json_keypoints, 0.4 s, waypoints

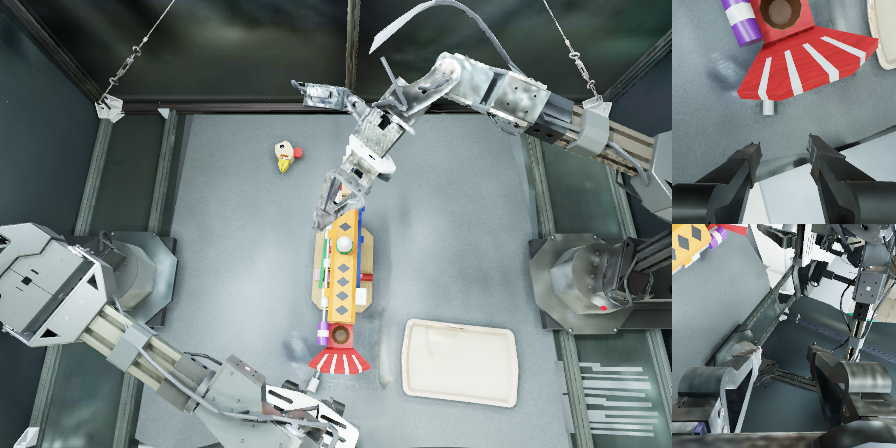R 18 48 360, -58 63 -52, -53 19 83, 40. L -211 63 156, 9 -9 -99, -37 -93 5, 33. Camera -146 29 828, 32 1 -95, 1 -100 0
{"right": {"points": [87.4, -28.1, 421.7, 33.9, 42.1, 334.9, 1.9, 53.4, 384.8]}, "left": {"points": [-221.0, 73.0, 274.8, -220.7, 38.0, 157.0, -200.8, 87.4, 154.4]}}

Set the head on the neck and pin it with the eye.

{"right": {"points": [124.6, 15.9, 394.4, 112.9, 83.1, 291.1, 61.0, 92.9, 321.3]}, "left": {"points": [-217.1, 78.0, 180.0, -216.0, 48.9, 60.5, -195.4, 98.5, 60.7]}}
